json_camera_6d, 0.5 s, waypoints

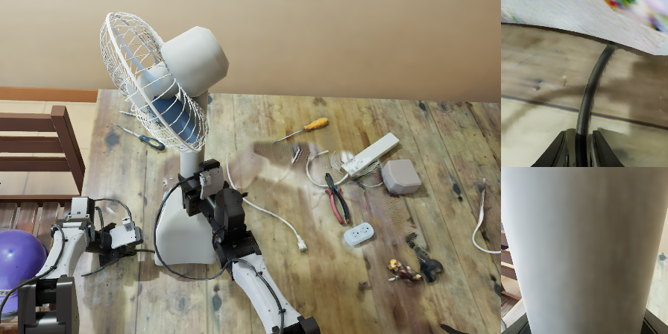R -140 19 1018, -53 -66 54, 84 -32 43, 54. L -331 229 1184, 52 31 80, 28 82 -50, 17. Camera 1152, 13 -56 -81
{"right": {"position": [-0.140, 0.019, 1.018], "rotation": [0.114, -0.681, -0.724, 0.841, -0.322, 0.434], "gripper": 0.054}, "left": {"position": [-0.331, 0.229, 1.184], "rotation": [0.807, -0.487, -0.335, 0.284, 0.816, -0.503], "gripper": 0.017}}

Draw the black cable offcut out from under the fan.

{"right": {"position": [-0.140, 0.019, 1.018], "rotation": [0.114, -0.680, -0.724, 0.841, -0.322, 0.435], "gripper": 0.040}, "left": {"position": [-0.338, 0.248, 1.199], "rotation": [0.820, -0.488, -0.299, 0.291, 0.805, -0.517], "gripper": 0.002}}
